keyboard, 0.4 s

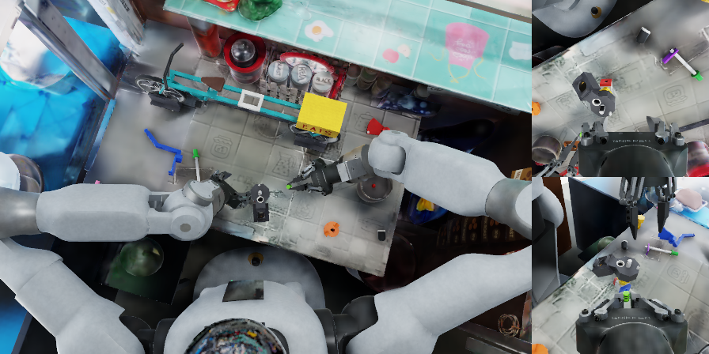R 68 1061 165, -70 71 -11, -31 -15 94, 11. L -66 1029 164, 28 91 31, -75 0 67, 65. Camera 1182, 0 98 18, 100 0 0

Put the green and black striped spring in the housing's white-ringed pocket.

R> a36 r14 s20 k8 e4 j13 x11
